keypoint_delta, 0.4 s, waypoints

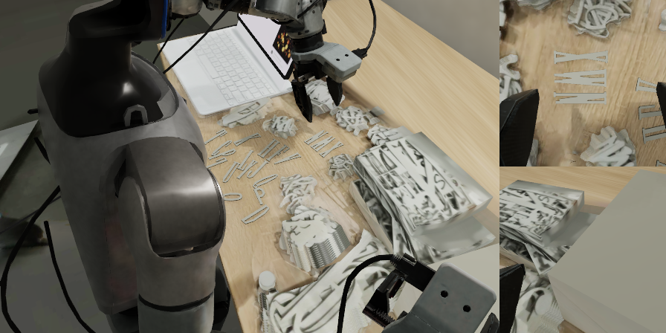R 206 451 237, 59 31 74, 77 6 -64, 82. L 126 533 633, 27 91 -33, -78 0 -63, 63. Camera 622, 0 73 68, 100 0 0

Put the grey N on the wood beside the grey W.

done
